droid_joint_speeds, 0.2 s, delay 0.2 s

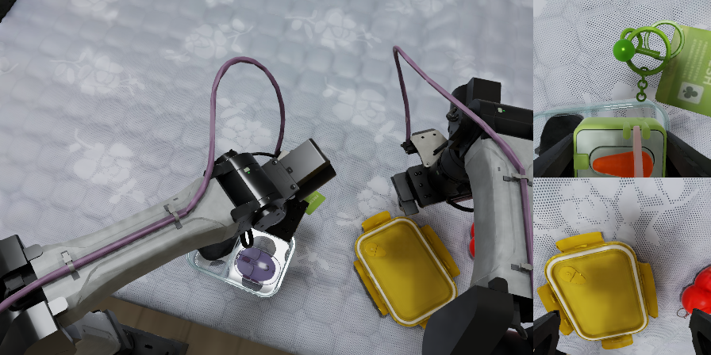R joints 2 114 104 -79 2 -28, 382 -225 148, 1 -4 -100, 50 -87 4, 85. L joints -39 95 78 -59 -9 -27, 288 24 151, 28 -4 -96, -20 -98 -2, 51. Camera 81 -24 806, 37 11 -92, 28 -96 0

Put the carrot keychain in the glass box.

[0.00, 0.01, 0.02, -0.01, 0.00, 0.00, 0.04, -0.09, -0.07, -0.50, 0.36, -0.03, -0.15, 0.50]
